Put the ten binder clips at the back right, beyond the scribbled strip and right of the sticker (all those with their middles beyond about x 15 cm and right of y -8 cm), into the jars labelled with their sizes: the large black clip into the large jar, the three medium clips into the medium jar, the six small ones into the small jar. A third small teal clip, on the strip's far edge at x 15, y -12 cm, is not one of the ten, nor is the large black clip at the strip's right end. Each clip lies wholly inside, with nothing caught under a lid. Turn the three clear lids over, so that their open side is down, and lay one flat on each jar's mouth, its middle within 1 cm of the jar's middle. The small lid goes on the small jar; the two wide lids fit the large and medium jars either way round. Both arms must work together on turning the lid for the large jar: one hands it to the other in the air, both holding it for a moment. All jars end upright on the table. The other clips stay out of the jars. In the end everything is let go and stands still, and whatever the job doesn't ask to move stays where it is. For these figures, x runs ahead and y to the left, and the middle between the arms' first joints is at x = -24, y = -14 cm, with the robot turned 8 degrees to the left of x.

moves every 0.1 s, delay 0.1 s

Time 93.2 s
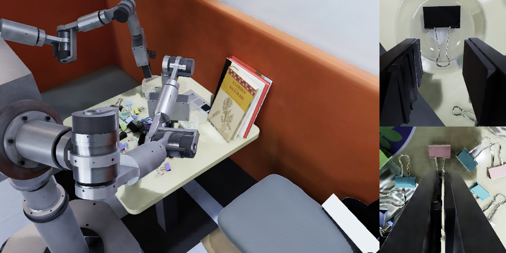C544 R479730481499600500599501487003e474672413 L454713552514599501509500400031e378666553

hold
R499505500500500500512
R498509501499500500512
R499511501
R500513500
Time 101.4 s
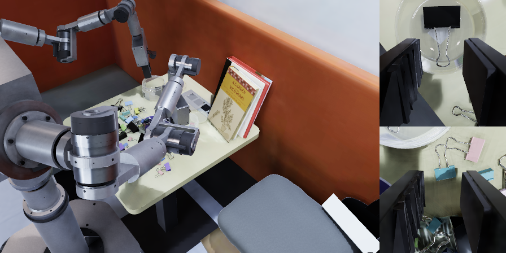C544 R484731485500600501540501409027e474669416 L454713552514599501509500400031e378666553

R500509499
R500509499
R500512500
R499509499
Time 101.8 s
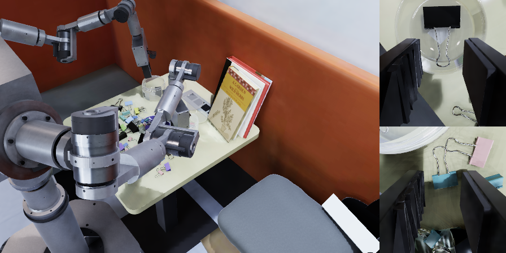C544 R484736485500600501540501408027e473671415 L454713552514599501509500400031e378666553

R499504499
R500502500500501500484
R500501500500501500484e505499500
R500500500500500500493e505499500
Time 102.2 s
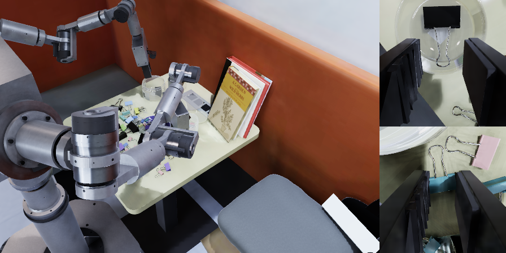C544 R483738485500600501539501408019e473671415 L454713552514599501509500400031e378666553

R502500500500500499493
R500500500500500500493
R500482500
R501464500
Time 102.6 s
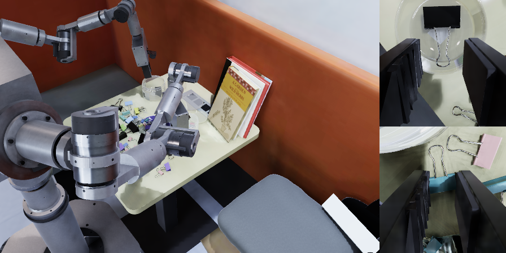C544 R484738485500600501539501408019e474671415 L454713552514599501509500400031e378666553

R501457502
R501457502
R500476502
R500495502
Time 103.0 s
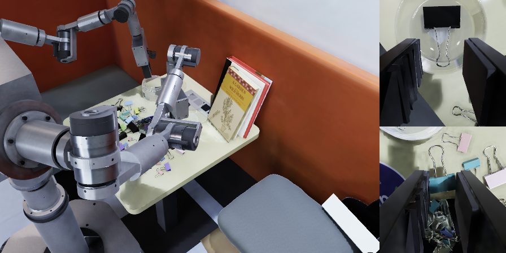C544 R483721485500600500540500408019e476667417 L454713552514599501509500400031e378666553

hold
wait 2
R502500503501498499490e500500500
R508501510505492498490e501503497
R515502516509485497490e501507493
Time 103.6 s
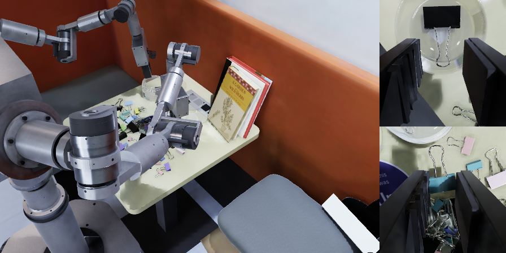C544 R483720485500600502540501408019e476667418 L454713552514599501509500400031e378666553

R521502519511483496490e501510491
R522500518511483494490e501510491
R520499514509486494490e501509491
R513500508506491496490e501506494
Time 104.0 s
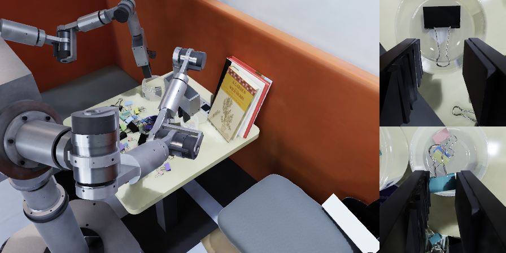C544 R492720494505598519565511424019e476670414 L454713552514599501509500400031e378666553

R505500502502497498490e500503497
hold
hold
hold
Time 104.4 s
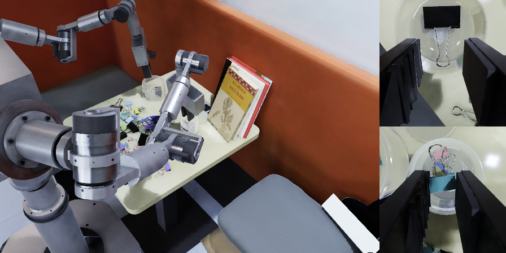C544 R495721495507597523569512428019e476672413 L454713552514599501509500400031e378666553

hold
R500504501
R501508502500499501490
R501511502
R501512503
R500511502
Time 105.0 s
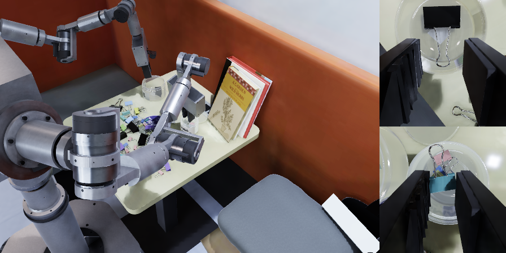C544 R496724497506597524569513429019e477672413 L454713552514599501509500400031e378666553

R500512502
R501513504
R501514502
R501510502
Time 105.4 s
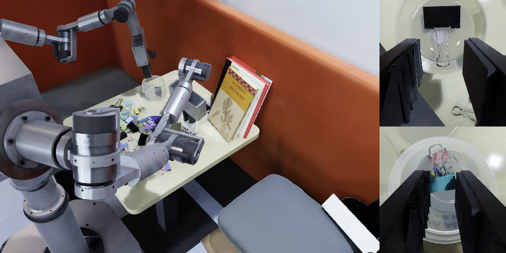C544 R497729498506597524568513428019e477672413 L454713552514599501509500400031e378666553

R501505501500500500514
Re505499499
R500500500500500500493e505499499
R500500500500500500489
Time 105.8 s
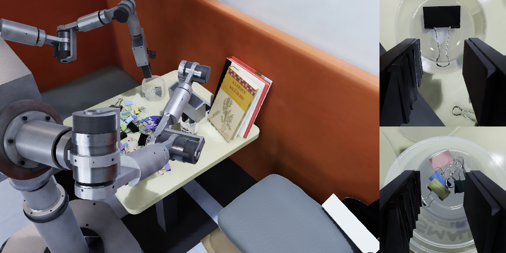C544 R496731498506597524569513429028e477672412 L454713552514599501509500400031e378666553

hold
hold
hold
hold
R498479495
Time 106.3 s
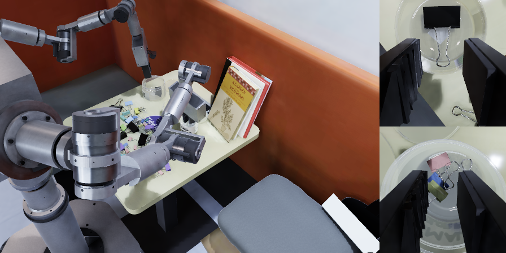C544 R496731498506597524569513429022e478672412 L454713552514599501509500400031e378666553

R497458490
R499466495500500499513
R500480501500500499513
R500491501
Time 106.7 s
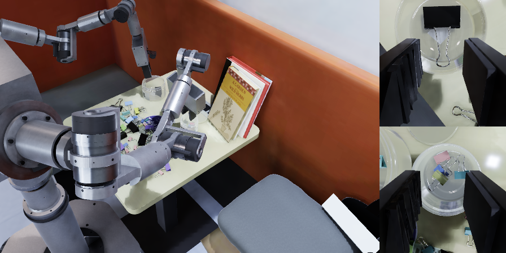C544 R495719496506597523569512429033e478671413 L454713552514599501509500400031e378666553

hold
hold
hold
R500500499500499500500e500500500
R499502496498495499500e499500500
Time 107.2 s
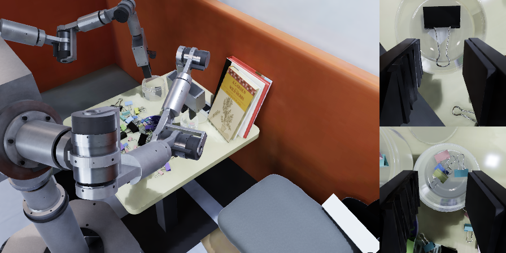C544 R495718496506597523569512429035e479670414 L454713552514599501509500400031e378666553

R498505493496489499500e499498502
R498506491494485499500e498498503
R497507488492482498500e498497504
R496507487492480499500e497497503
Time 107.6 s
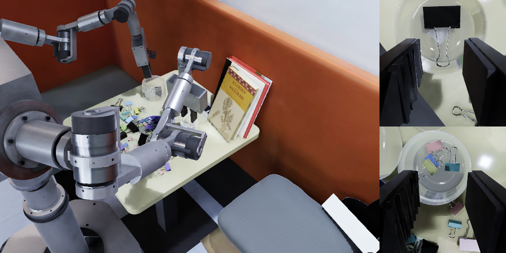C544 R496720492505598517581506442035e478669414 L454713552514599501509500400031e378666553

R496508486492480500500e497498503
R495507486493480500500e497498502
R495506487493481501500e498498502
R496505489494484501500e498497503
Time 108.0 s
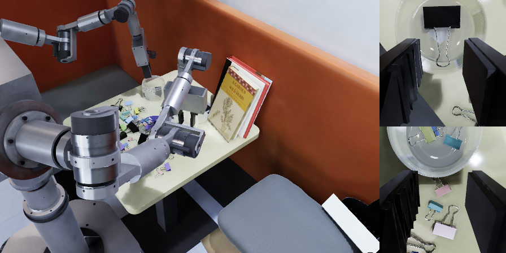C544 R494723486502600506595500470035e477668415 L454713552514599501509500400031e378666553

R497503492496487501500e498499502
R498502495498492501500e499499501
R499500498e500500500
hold
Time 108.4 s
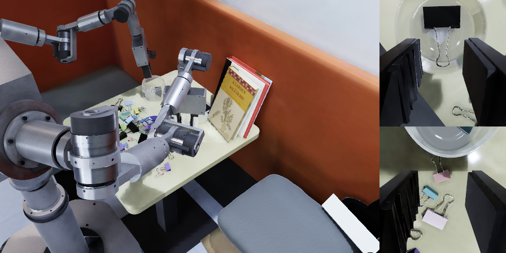C544 R492724483500600501599500485035e477668416 L454713552514599501509500400031e378666553

hold
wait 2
R499500498
R498500497
R499507498
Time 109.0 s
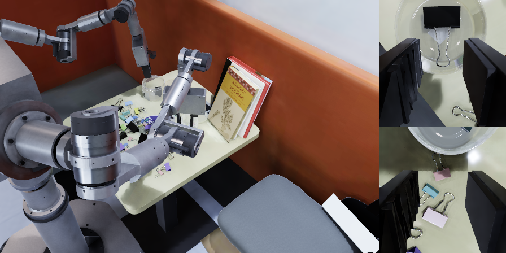C544 R492724482500600501599500485035e476668416 L454713552514599501509500400031e378666553

R500512500
R500513500
R500514500
R500514500
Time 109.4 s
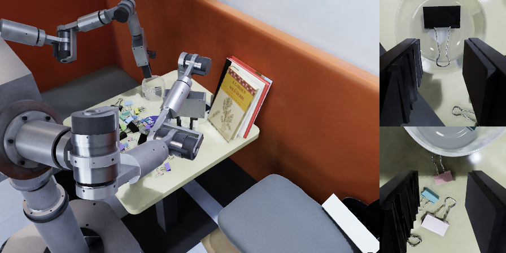C544 R492728482500600501599500485035e476669415 L454713552514599501509500400031e378666553

R500514499
R499508499
R500508500e505499500
R501512502e506498500
